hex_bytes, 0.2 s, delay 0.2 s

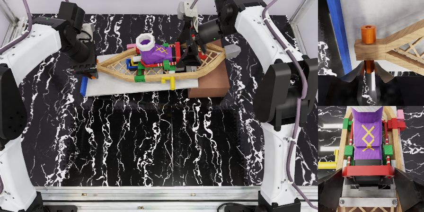R 70 583 481, -88 47 -2, -2 1 100, 82. L -213 662 451, 17 94 29, 98 -17 -1, 15. Camera 724, 1 89 45, 100 -1 0

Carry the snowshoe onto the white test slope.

7FE8048008008008003057FF7FE804800800800FFF
